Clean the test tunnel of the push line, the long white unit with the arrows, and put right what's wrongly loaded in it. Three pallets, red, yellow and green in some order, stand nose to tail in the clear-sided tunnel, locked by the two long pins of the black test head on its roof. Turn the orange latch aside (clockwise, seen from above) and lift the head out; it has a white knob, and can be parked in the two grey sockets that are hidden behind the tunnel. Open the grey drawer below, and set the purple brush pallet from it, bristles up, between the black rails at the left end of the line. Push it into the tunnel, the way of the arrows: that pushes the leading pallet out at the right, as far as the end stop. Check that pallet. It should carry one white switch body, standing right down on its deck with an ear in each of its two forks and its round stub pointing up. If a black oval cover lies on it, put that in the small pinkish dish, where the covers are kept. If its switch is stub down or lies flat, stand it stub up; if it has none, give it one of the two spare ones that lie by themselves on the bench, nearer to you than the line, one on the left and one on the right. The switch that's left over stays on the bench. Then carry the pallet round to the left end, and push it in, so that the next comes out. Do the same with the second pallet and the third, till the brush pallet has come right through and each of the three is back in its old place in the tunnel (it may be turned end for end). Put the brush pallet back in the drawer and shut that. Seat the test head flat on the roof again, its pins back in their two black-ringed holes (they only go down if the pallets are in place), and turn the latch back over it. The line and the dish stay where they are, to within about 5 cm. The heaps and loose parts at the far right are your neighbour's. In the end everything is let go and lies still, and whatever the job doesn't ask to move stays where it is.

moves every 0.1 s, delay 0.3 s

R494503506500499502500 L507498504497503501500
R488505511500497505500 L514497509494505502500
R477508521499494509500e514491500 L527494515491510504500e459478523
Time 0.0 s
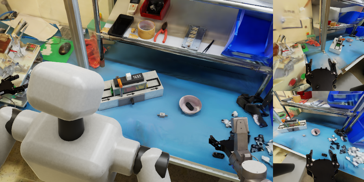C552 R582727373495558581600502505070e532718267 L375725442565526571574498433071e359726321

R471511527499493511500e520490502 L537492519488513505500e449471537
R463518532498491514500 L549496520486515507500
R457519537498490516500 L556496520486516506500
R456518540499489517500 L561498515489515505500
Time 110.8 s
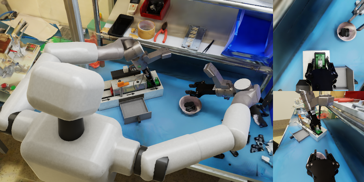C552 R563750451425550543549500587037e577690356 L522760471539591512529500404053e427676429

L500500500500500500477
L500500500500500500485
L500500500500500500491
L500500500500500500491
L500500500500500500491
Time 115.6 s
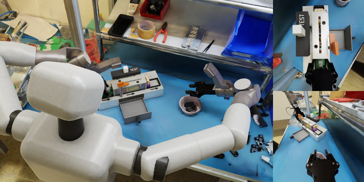C552 R563750451425550543549500587037e577690356 L466760454539591512529500404053e368670426

hold
L492500497500500502500
L484500495501500503500
L476500492501500504500
L471500491501500505500
L481500488501500504500e491491493
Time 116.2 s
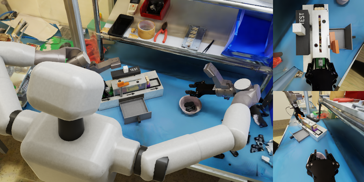C552 R563750451425550543549500587037e577690356 L462760453537592512529501404053e366669424

L492500485e498491496
L500501483
L504502481
L508502488
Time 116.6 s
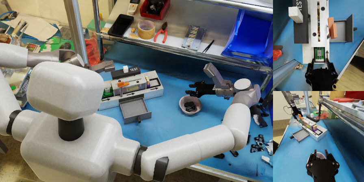C552 R563750451425550543549500587037e577690356 L456760449533594513529503404053e363668422

L511502496
L517501504
L522500507
L522499507
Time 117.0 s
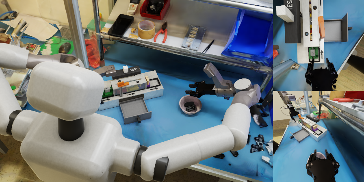C552 R563750451425550543549500587037e577690356 L459761444533594513529503404053e365667423

L519500506e522495509
L514500504e518495506
L509500504
L505500502
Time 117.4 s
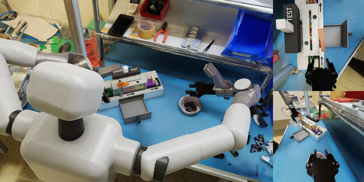C552 R563750451425550543549500587037e577690356 L467761446533594513529503404053e372666426

L502500501
hold
hold
R495500501500498496500 L498492498
